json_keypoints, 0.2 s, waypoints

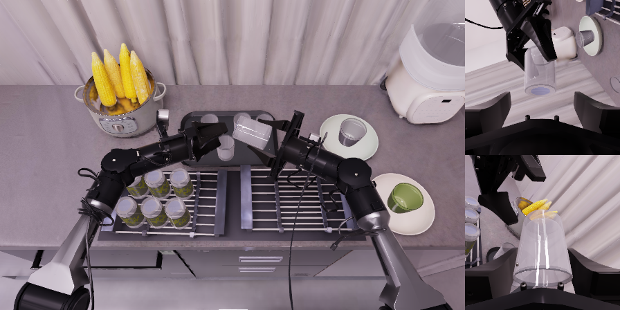R 394 -68 306, 59 79 -19, 68 -36 63, 58. L 383 27 319, 41 -90 -10, 24 21 -95, 85. Camera 10 -11 859, 51 1 -86, -1 -100 -1
{"right": {"points": [323.6, -162.1, 328.3, 367.7, -53.7, 281.3, 420.8, -81.7, 330.5]}, "left": {"points": [333.5, 135.2, 330.5, 395.7, 37.7, 268.9, 370.8, 15.6, 369.0]}}

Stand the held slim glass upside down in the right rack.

{"right": {"points": [326.4, -160.3, 327.9, 372.4, -53.1, 285.4, 416.8, -75.2, 325.3]}, "left": {"points": [332.0, 135.7, 332.2, 394.3, 37.7, 271.5, 368.6, 16.1, 371.3]}}
